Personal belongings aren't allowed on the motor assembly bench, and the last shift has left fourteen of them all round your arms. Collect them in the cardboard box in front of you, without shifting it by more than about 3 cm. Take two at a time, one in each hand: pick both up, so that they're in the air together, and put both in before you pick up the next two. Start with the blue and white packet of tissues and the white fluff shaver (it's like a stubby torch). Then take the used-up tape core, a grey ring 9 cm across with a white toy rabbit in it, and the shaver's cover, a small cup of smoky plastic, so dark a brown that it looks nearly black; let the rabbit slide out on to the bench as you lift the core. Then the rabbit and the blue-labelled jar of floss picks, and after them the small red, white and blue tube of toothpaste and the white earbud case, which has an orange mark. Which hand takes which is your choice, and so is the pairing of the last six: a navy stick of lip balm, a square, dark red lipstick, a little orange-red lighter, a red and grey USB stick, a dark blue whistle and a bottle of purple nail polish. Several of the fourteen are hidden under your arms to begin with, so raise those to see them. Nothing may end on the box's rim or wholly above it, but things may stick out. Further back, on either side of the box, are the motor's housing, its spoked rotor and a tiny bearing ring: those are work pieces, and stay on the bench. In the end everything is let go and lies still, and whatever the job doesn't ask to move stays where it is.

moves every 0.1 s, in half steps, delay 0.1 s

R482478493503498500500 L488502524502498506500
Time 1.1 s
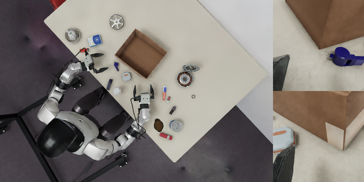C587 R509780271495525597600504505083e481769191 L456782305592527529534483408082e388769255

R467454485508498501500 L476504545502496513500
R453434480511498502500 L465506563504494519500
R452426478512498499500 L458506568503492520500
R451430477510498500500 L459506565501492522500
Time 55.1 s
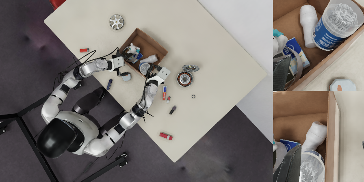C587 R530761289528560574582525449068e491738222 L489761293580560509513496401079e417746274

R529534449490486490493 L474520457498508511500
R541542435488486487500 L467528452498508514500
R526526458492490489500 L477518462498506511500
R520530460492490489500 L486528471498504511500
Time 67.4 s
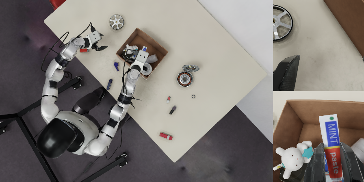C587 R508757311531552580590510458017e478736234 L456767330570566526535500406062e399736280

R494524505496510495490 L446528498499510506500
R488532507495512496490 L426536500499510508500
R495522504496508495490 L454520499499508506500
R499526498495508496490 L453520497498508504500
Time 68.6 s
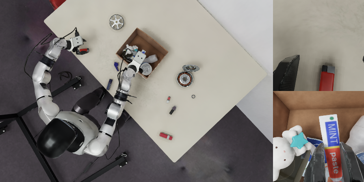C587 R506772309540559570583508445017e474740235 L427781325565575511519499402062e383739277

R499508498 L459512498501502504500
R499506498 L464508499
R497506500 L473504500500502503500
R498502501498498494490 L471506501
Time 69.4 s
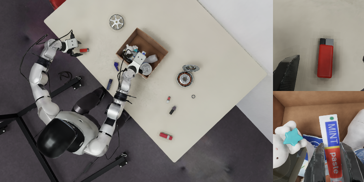C587 R507774309542559569582508443017e474741235 L420784323563577508514499401062e379739275

R496512498 L480504503
R496512498 L486500505
R496512498495498496490 L488496507
R496512498495498496490 L488498507
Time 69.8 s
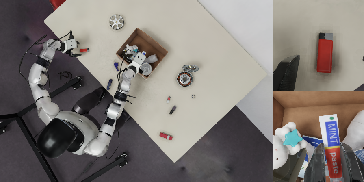C587 R507774309543558569582508443017e473741235 L418785323562578508514499401062e379739275

R496512498495498496490 L489496506
R495512496 L489496506
R495512496 L489498506
R496510498 L491498504
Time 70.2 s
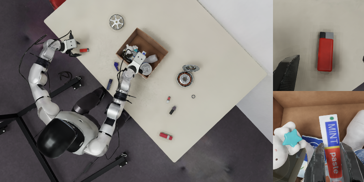C587 R507774309543558569582507443017e473740235 L418785323562578508514499401062e379739275

R495512496 L491498504
R495512496 L491498504
R496512498 L492498506
R496512498 L490498507
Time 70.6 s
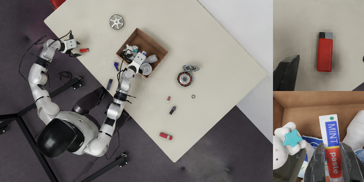C587 R507774309543558569582507443017e473741235 L418785323562578508514499401062e379739275

R496512498 L490498507
R495512496 L492498506
R495512496 L494496505
R496510498 L494496505
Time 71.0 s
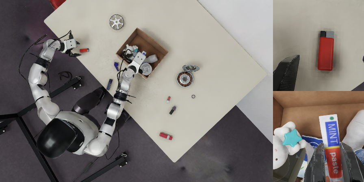C587 R507774309543558569582507443017e473740235 L418785323562578508514499401062e379739275

R496512498 L494496505
R495512496 L494496505
R496512498 L494498505
R496510498 L494498505
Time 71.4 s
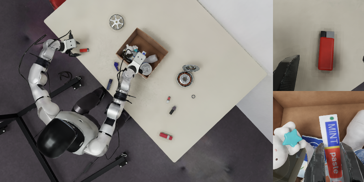C587 R507774309543558569582507443017e473740235 L418785323562578509515499401062e379739275

R496512498 L494500502
R496512498 L494500502
R495512496 L494500502
R496512498
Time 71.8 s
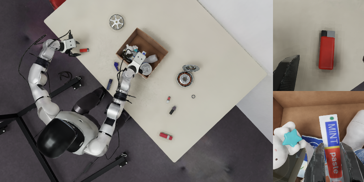C587 R507774309543559569582507443017e473740235 L418785323562578509515499401062e378739275

R496510498
R495512496 L497500502
R496512498 L497500502
R496512498
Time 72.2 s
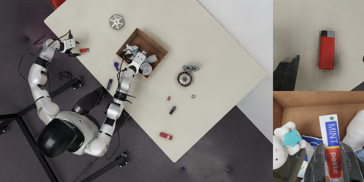C587 R507774309543558569582507443017e473740235 L417785323562578509515499401062e378739275

R495512496
R495512496
R496512498
R496512498
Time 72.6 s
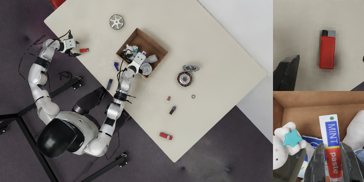C587 R507774309543558569582507443017e473741235 L417785324562578509515499401062e378739275

R495512496
R495512496
R496512498
R496512498
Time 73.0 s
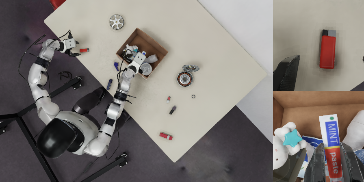C587 R507774309543558569582507443017e473741235 L417785324562578509515499401062e378739275

R495512496
R496512498
R496512498
R495512496
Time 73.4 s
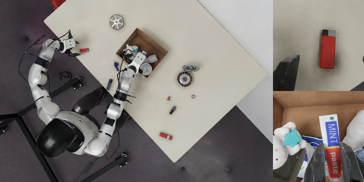C587 R507774309543559569582507443017e473740235 L417785324562578509515499401062e378739275

R495512496
R496512498
R495512496
R495512496
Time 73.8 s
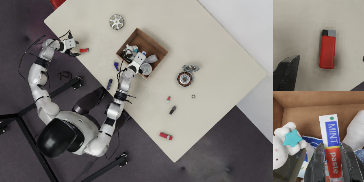C587 R507774309543558569582507443017e473741235 L417785324562578509516499401062e378739275

R496510498
R495512496
R495512496
R496512498
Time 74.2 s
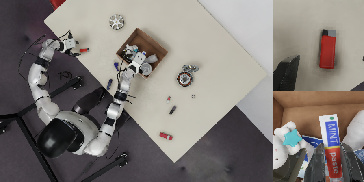C587 R507774309543558569582507443017e473740235 L417785324562578509516499401062e378739275

R496512498
R496512498
R496512498
R496512498
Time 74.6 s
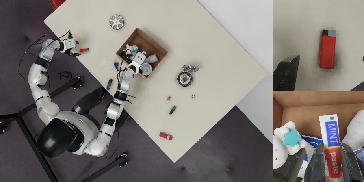C587 R507774309543559569582507443017e473740235 L417785324562578509516499401062e378739275

R496510498496496498518
R496510498496496498518
R496512498496498498515
R502512493
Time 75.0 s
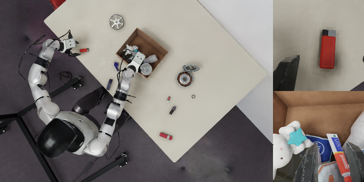C587 R506774310541559570583508445033e473740235 L417785324562578509516499401062e378739275

R504512492
R504512492
R516484498502496493500 L501502502
R530458503507494490500 L503506500501502502500
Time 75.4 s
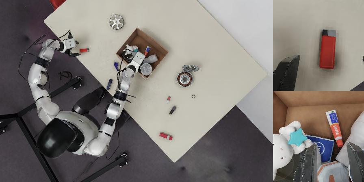C587 R506774310541558570583508445033e474740235 L417785324562578509516499401062e378739275

R528458504507494490500 L503506500
R540452498510494487500 L507506500
R551452492513490488500 L506508501
R558442492515488487500 L507508500
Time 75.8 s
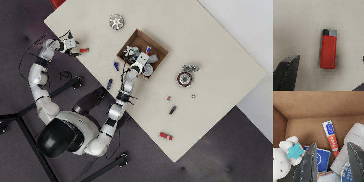C587 R514766309541552575584510447034e477739233 L417786324562578509516499401062e379740275

R556460478510490490500 L507508500
R558482464507494492500 L507508500
R561490455505496494500 L507510500500504503500
R553494451499496496505 L506510501
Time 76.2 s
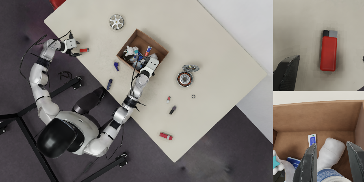C587 R526763303540547579586511450034e484740228 L418787324562578509516499401062e380740275

R547502446496498498505 L506510501
R543508444494498502500 L504512499
R524504465 L506508498
R520506463495498504500 L506508498501504502500
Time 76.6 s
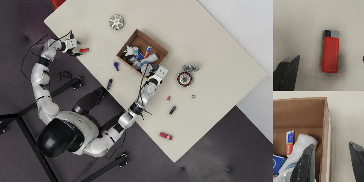C587 R535763293540549577585511449038e489743222 L418788324562578509515499401062e381741275

R522514452491498504500 L506508498
R535516432489500506500 L507512500
R519510459492498503500 L507508500
R515514459492496503508 L507508500501504502500
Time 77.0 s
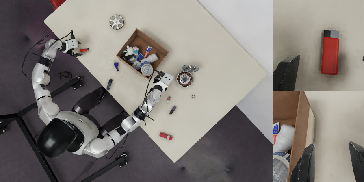C587 R540766283539554574584512447038e492744217 L419789324562578509514499401062e382742275

R516518451491496504508 L506508498
R528522430489498506505 L507512500
R512514456492498503500 L506508498
R511518454492498503500 L506510498
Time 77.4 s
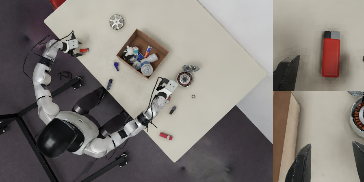C587 R545769273538559571583512446046e495744212 L419791324562578508514500401062e383742276

R511522447491496504500 L506510498500504503500
R521526430488498507500 L506512498
R511518454491498504500 L504510499
R510522453491498504500 L503508498
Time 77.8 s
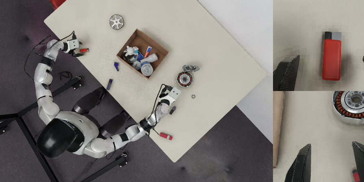C587 R548771264536563569583512446046e497745206 L420792325561578508514500401062e384743276

R510530440488498504500 L506510498
R517532423485500503500 L508512497
R507520452491498502500 L508510497
R507522452491498502500 L506508498
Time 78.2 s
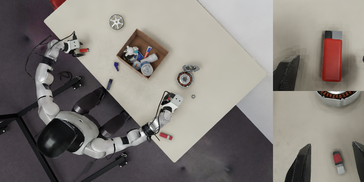C587 R550776253535568564582510444046e498745201 L420793325561579508513499401062e385743276

R507530442488498501500 L507508500
R514536425486500501500 L509510498
R507522452490498500500 L506508498
R511530457490498497500 L505508496
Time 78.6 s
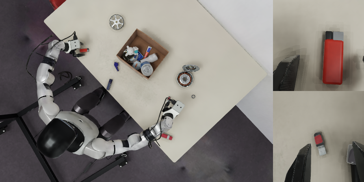C587 R552780243534572560582508444046e498746196 L420794325561579508513500401062e386744276

R512542452486500495500 L506510498
R517550443484502495500 L508510497
R514540452485500493500 L508508497
R513538473489500496500 L506506498
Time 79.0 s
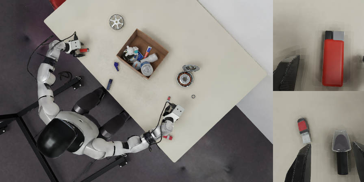C587 R554786237535575556582504443046e498747194 L421795325561579508513500401062e387744276

R510538487492500496500 L506508498
R509536496493502498500 L506508498
R508532497495500496500 L505506496
R506528495495500496500 L505504496
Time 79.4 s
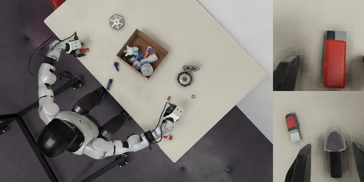C587 R555791237536575556582503443046e498748195 L421796325561579508514500401062e388745276

R505526494493500498500 L506504495
R505524496493500498500 L506506495
R502524496493500498500 L506506495
R502524493493498498500 L505506496
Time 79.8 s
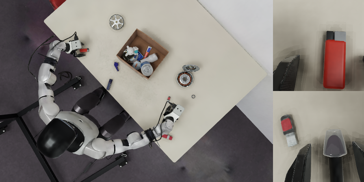C587 R556794238537575555582502442046e498747198 L421796325561578508513500401062e388745276

R502518493493498498500 L504506495
R501514492493498498500 L504506495
R498512491 L504504495
R498508494 L502506496
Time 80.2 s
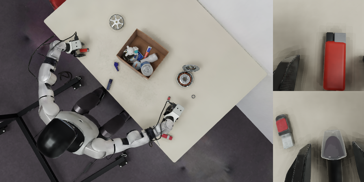C587 R556795238538575554582501442046e498747200 L421796325562578508513500401062e388745277

R498508494 L502506496
R498508494 L502506496
R498508494 L504504495
R498508494 L504504495
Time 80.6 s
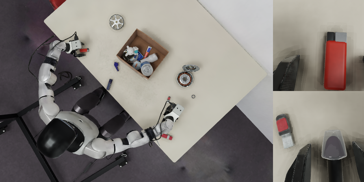C587 R556795238538575554582500443046e498747200 L421796325562578509513500401062e388745277

R498508494 L504504495
R498508494 L502506496
R498508494 L502506496
R498508494 L502506496
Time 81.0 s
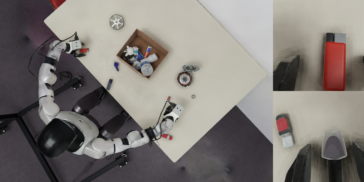C587 R556796237538575554582500443046e498747200 L421796325562578509514500401062e388745277

R499506496 L504504495
R499504496 L504504495
R499504496 L502506493
R498504497 L501506494
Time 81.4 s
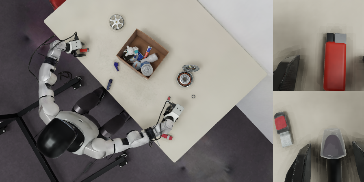C587 R556796237538575554582499443046e497747200 L421796325562578508513500401062e388745277

R499504496 L501506494
R498504497 L502504496
R499504496 L502506496
R499504496 L502506496
